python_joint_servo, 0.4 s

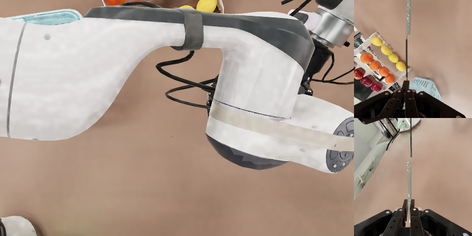R joints 20 25 11 -115 45 111 -100, 353 -119 135, -59 47 -66, 81 37 -46, 8. L joints -51 30 -29 -94 54 87 5, 338 33 243, 57 49 -66, -82 30 -48, 2. Camera 7 -2 851, 39 14 -91, 8 -99 -12
right.servo_j([0.350, 0.429, 0.184, -2.006, 0.785, 1.939, -1.753])
right.gripper.move(0.008)
left.servo_j([-0.895, 0.528, -0.501, -1.642, 0.942, 1.515, 0.086])
left.gripper.move(0.002)

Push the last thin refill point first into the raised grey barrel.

right.servo_j([0.324, 0.464, 0.198, -1.978, 0.791, 1.933, -1.780])
right.gripper.move(0.000)
left.servo_j([-0.898, 0.541, -0.497, -1.605, 0.946, 1.465, 0.150])
left.gripper.move(0.001)
